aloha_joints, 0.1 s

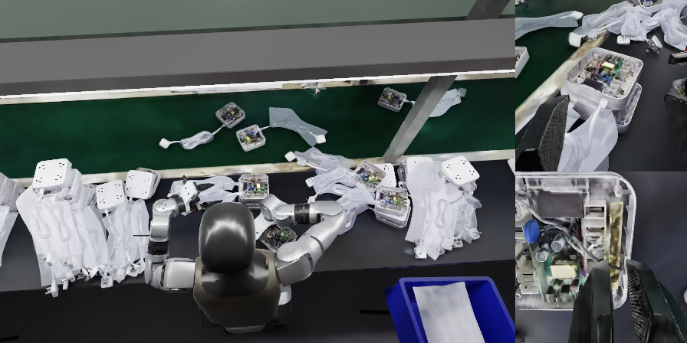R joints -67 -57 78 -35 -14 43 74, 196 -107 44, -2 -1 -100, 77 64 -2, 10. L joints -20 33 10 -29 -20 46 -64, 277 66 173, 39 -88 -26, -91 -41 0, 60. Camera -167 -48 1075, 49 -3 -87, -7 -100 -1
[-0.344, 0.575, 0.180, -0.504, -0.345, 0.809, -1.116, 0.73, -1.165, -0.990, 1.367, -0.619, -0.242, 0.743, 1.297, 0.12]

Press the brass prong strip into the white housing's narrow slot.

[-0.344, 0.575, 0.180, -0.504, -0.345, 0.809, -1.116, 0.73, -1.188, -0.969, 1.354, -0.582, -0.224, 0.728, 1.313, 0.24]
